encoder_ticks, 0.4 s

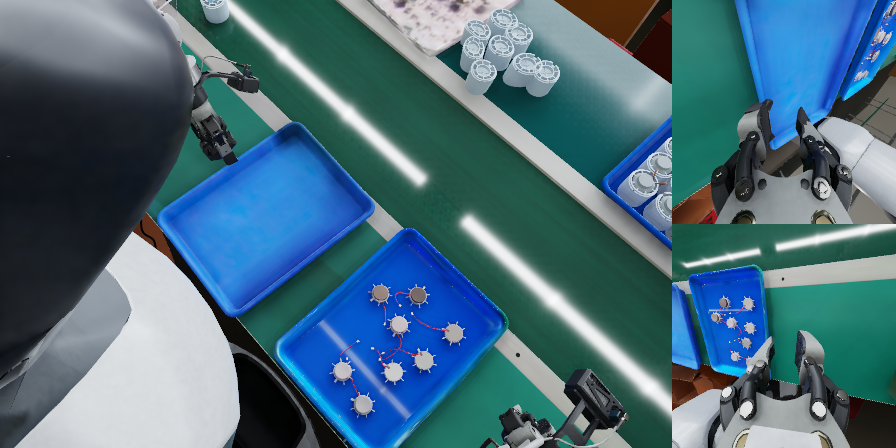R joints -117 -18 105 -120 -5 21 45, 354 -345 148, 44 23 -87, 0 -97 -26, 29. L joints 74 -37 -69 -82 0 -9 -76, 331 314 78, -2 -58 -81, -7 -81 58, 29. Camera 141 -187 967, 25 27 -93, 73 -68 0
712,1843,3238,687,1996,2287,2559,29,2891,1626,1265,1112,2043,1949,1188,29

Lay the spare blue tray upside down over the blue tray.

663,1805,3292,672,1971,2271,2557,30,2851,1636,1330,1169,2015,1907,1209,30
